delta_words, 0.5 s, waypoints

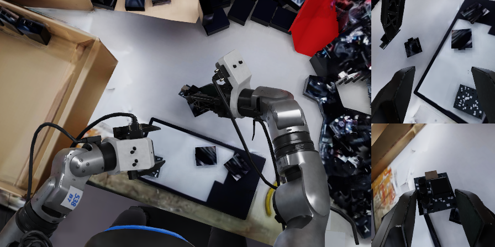R 23 816 208, -80 53 27, 58 59 56, 38. L -52 787 102, 75 62 25, 13 23 -96, 58. Camera 888, 0 98 18, 100 0 0

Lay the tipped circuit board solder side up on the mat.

R right 3 up 24 near 22 tipnear 14 cw 7 tipleft 19 close 7 L right 12 up 20 away 12 tipaway 4 ccw 5 tipright 14 open 1
